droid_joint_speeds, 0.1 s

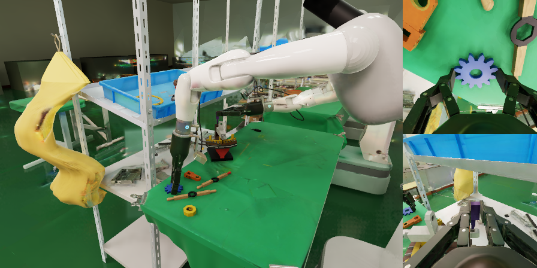R joints 40 -48 -32 76 -12 -30 -39, 537 -103 206, 77 64 -9, 64 -77 0, 16. L joints -111 65 99 -36 94 68 37, 514 335 7, 14 11 -98, -63 77 -1, 72. Camera 2 988 551, 47 -81 -35, -86 -51 0

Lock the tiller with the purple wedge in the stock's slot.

[0.02, -0.05, 0.00, -0.12, -0.01, -0.08, -0.03, 1.00, 0.00, 0.00, 0.00, 0.00, 0.00, 0.00, 0.00, 0.37]
